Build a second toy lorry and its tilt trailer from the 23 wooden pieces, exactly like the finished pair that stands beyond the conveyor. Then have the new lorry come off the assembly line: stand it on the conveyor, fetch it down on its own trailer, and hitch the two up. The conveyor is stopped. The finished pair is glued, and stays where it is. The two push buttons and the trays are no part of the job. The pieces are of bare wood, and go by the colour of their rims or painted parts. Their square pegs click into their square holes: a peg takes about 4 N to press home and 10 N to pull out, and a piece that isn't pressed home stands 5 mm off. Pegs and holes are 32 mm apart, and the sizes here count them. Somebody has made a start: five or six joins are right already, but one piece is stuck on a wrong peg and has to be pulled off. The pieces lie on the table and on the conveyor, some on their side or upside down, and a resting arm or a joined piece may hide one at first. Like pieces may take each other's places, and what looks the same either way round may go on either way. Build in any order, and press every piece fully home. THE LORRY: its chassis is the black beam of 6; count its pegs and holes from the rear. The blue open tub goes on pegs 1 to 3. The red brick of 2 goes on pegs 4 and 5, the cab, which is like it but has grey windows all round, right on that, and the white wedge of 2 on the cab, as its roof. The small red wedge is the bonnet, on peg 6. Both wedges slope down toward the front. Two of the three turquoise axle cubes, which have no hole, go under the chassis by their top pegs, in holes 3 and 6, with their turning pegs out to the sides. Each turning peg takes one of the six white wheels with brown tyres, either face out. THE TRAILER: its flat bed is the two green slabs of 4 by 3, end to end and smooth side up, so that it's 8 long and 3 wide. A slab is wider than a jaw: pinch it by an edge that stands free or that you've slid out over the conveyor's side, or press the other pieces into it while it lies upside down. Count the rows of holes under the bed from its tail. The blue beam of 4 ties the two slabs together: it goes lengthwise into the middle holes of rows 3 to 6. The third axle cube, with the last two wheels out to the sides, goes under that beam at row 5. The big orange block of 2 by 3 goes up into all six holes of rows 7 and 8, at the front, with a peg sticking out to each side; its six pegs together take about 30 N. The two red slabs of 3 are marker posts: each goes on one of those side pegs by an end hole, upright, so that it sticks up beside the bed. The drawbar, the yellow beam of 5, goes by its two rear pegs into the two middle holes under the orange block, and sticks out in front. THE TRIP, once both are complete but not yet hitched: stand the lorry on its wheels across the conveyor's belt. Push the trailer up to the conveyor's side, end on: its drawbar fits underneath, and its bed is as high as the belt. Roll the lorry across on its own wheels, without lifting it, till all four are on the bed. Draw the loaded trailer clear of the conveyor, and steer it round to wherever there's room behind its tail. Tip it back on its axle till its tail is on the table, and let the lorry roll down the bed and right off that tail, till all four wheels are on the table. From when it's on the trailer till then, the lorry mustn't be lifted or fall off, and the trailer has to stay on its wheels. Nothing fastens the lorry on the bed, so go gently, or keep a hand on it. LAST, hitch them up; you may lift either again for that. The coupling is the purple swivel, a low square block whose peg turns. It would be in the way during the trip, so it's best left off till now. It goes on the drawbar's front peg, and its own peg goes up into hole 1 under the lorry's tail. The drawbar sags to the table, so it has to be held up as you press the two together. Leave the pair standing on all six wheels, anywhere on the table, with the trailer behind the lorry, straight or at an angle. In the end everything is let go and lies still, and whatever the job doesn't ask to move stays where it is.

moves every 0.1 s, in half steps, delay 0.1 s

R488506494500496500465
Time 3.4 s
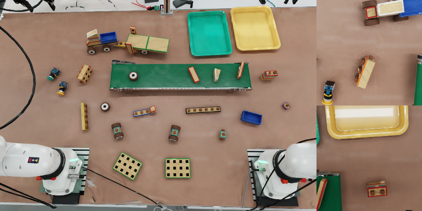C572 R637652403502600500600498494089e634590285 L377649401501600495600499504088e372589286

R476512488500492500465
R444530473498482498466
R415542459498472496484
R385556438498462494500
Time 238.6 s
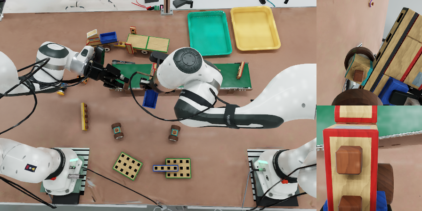C572 R485685328469593519593534489053e609589270 L459687335590529469535407514051e375585272

L540518503474490504490
L550520505468486504490
L554520505466484504490
L556520505464484502490
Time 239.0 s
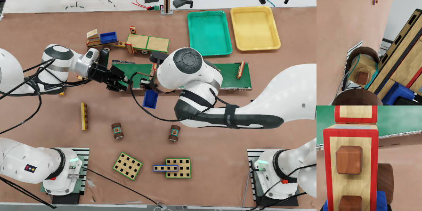C572 R485685328469593519593534489053e609589270 L463690333590528468536410524051e377586274

L550518507470486502490
L542516511474488502490
L534512512482490502490
L530506514486490500490
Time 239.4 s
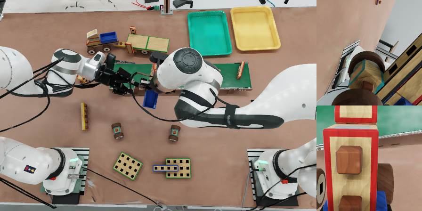C572 R485685328469593519593534489053e610589270 L470693332591525468537414536051e379587278

L526502514490490500490
L524502514492492500490
L520500514492492500490
L518500514492492498490
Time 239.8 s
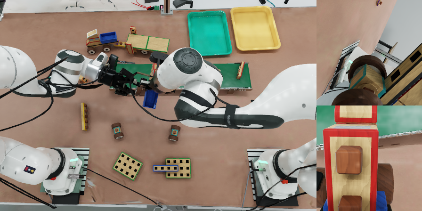C572 R485685328469593519593534489053e610589270 L472693332591525468537415538051e380588279

L514500514492492498490
L512500514492492500490
L512500514494494500490
L512498514494494500490
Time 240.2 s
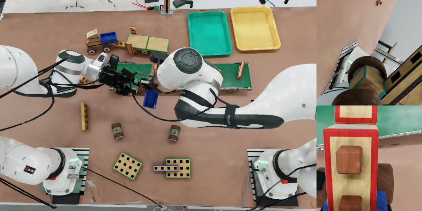C572 R485685328469593519593534489053e610589270 L473694332591525468536415539051e380588279

L510498512494494500490
L506500508
L502502504
hold
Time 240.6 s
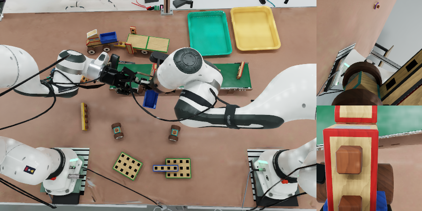C572 R485685328469593519593534489053e610589270 L474693334592524470535416542051e381588280

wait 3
L498498500
L496496500
L494496498
L492494498
L492494498
L494492496
L496494496
L498494496
L500494496
L500494496
L500494496
L500496496
L500496496
L500496496
L500496496
L498496496
L498496498
L498496498
L498496498
L498496498
L498496498
L498496498
L498498498
